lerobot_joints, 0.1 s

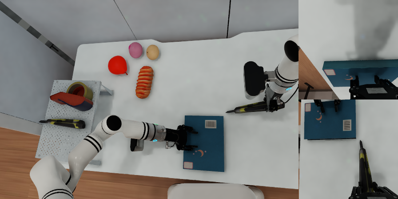R joints 77 89 17 40 -68 69 -64, 384 -173 99, -9 3 -100, 100 -2 -9, 31. L joints -23 -94 130 63 -108 -52 -83, 266 71 38, -1 -72 -69, 100 -2 0, 46. Camera 150 -2 919, 29 26 -92, 6 -96 -26
{"right_j1.pos": 77.3, "right_j2.pos": 88.6, "right_j3.pos": 17.0, "right_j4.pos": 40.3, "right_j5.pos": -67.8, "right_j6.pos": 68.8, "right_j7.pos": -64.4, "right_grip.pos": 49, "left_j1.pos": -22.8, "left_j2.pos": -94.4, "left_j3.pos": 129.8, "left_j4.pos": 62.9, "left_j5.pos": -108.3, "left_j6.pos": -51.9, "left_j7.pos": -82.8, "left_grip.pos": 72}

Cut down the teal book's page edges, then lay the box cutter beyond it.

{"right_j1.pos": 76.6, "right_j2.pos": 87.1, "right_j3.pos": 16.6, "right_j4.pos": 44.8, "right_j5.pos": -67.6, "right_j6.pos": 69.1, "right_j7.pos": -61.2, "right_grip.pos": 0, "left_j1.pos": -22.9, "left_j2.pos": -94.7, "left_j3.pos": 130.0, "left_j4.pos": 62.4, "left_j5.pos": -108.0, "left_j6.pos": -51.6, "left_j7.pos": -82.6, "left_grip.pos": 73}
